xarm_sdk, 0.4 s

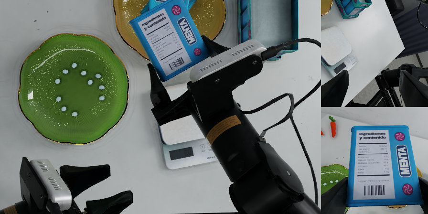R 361 -48 298, 75 38 -54, 44 -90 -3, 80. L 177 57 289, 24 -83 -50, -43 -56 71, 63. Camera 288 -29 805, 0 2 -100, -4 -100 -2
right.set_servo_cartesian([360.8, -48.4, 297.6, -177.2, -57.4, 23.7])
right.set_gripper_position(684)
left.set_servo_cartesian([176.7, 57.1, 289.1, 125.3, -29.2, -3.1])
left.set_gripper_position(541)

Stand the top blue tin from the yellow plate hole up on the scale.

right.set_servo_cartesian([306.2, -51.7, 332.4, -182.8, -64.0, 48.5])
right.set_gripper_position(629)
left.set_servo_cartesian([210.7, 57.5, 324.8, 113.8, -26.3, 6.9])
left.set_gripper_position(550)
